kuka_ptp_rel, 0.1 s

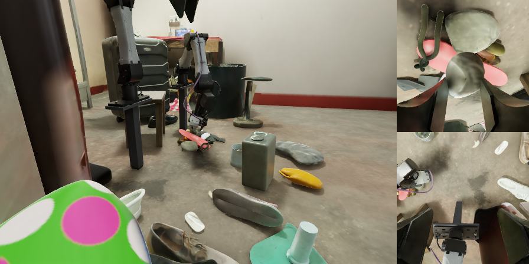R joints -10 84 109 -87 -5 -9, 270 -317 609, 47 1 -88, 1 -100 -1, 87. L joints -53 149 85 -32 10 25, 197 -10 124, -21 -3 -98, -96 -21 21, 40. Camera 545 -1024 490, -30 89 -34, 95 32 0

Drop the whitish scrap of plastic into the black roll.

L: PTP_REL {A1 -0.03, A2 -0.14, A3 -0.13, A4 0.10, A5 0.00, A6 -0.03}
L: GRIP(0.0)
